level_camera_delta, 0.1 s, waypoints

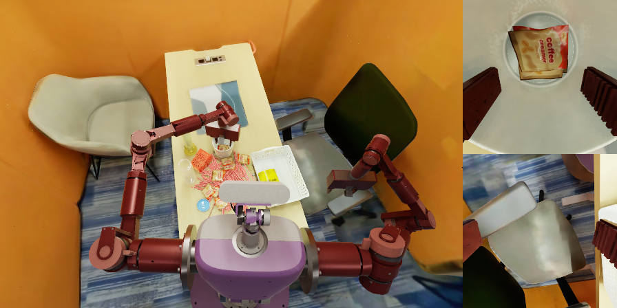R 470 1059 389, 2 100 -2, -100 3 5, 92. L -41 1155 690, 0 100 1, -98 0 22, 67. Camera 1225, 0 88 47, 100 0 0

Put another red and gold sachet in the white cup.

R500500500500500500500 L499484500501501499498
